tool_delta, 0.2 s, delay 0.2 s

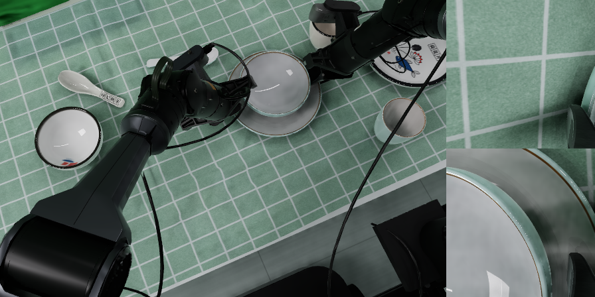R 172 660 349, -42 91 -1, 87 41 27, 13. L 15 657 287, 37 89 29, 81 -45 37, 11. Camera 681, 0 95 30, 100 0 0

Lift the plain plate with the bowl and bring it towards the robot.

R501500500500500499487 L498503504500499502489
